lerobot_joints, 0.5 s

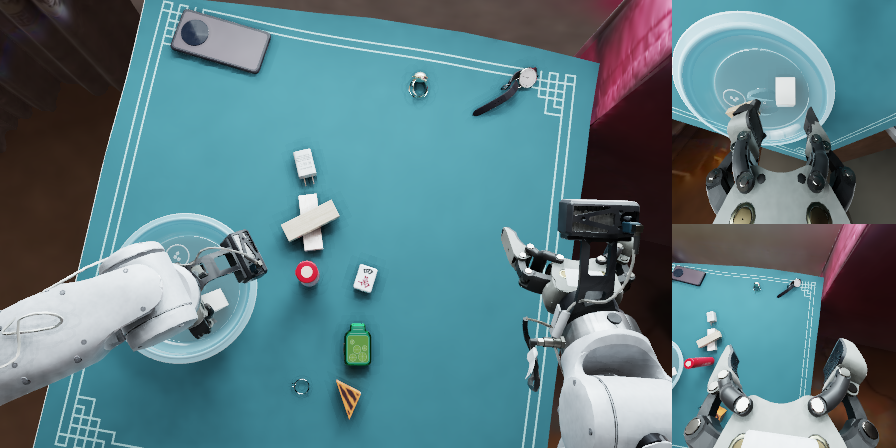R joints -89 -79 93 -126 -76 -3 65, 454 -248 265, 79 12 -61, 14 -99 0, 121. L joints 52 -48 -24 -100 45 1 -75, 298 198 62, 0 0 -100, -79 -62 0, 55. Camera 305 -8 948, 16 3 -99, 17 -99 0
{"right_j1.pos": -89.2, "right_j2.pos": -78.7, "right_j3.pos": 93.3, "right_j4.pos": -125.5, "right_j5.pos": -76.2, "right_j6.pos": -3.3, "right_j7.pos": 64.7, "right_grip.pos": 100, "left_j1.pos": 52.3, "left_j2.pos": -47.9, "left_j3.pos": -23.7, "left_j4.pos": -100.0, "left_j5.pos": 45.1, "left_j6.pos": 0.6, "left_j7.pos": -74.9, "left_grip.pos": 46}

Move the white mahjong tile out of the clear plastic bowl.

{"right_j1.pos": -89.2, "right_j2.pos": -78.7, "right_j3.pos": 93.3, "right_j4.pos": -125.5, "right_j5.pos": -76.2, "right_j6.pos": -3.3, "right_j7.pos": 64.7, "right_grip.pos": 100, "left_j1.pos": 50.9, "left_j2.pos": -49.5, "left_j3.pos": -19.2, "left_j4.pos": -94.9, "left_j5.pos": 45.1, "left_j6.pos": 0.8, "left_j7.pos": -70.2, "left_grip.pos": 45}
